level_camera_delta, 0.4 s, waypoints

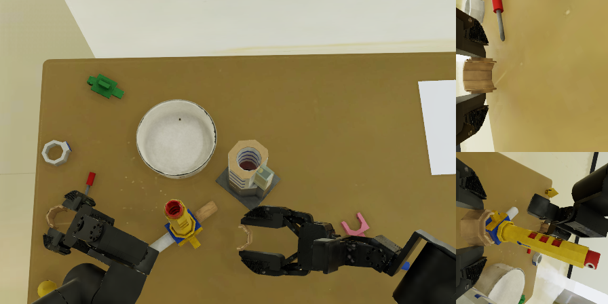R 31 1052 130, -91 39 15, 6 -23 97, 47. L -339 1132 179, -64 71 29, -41 0 -91, 47. Camera 1156, 0 96 27, 100 0 0

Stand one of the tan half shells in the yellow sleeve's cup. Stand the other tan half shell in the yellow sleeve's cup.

R454507515484504514455 L499501499500499500456
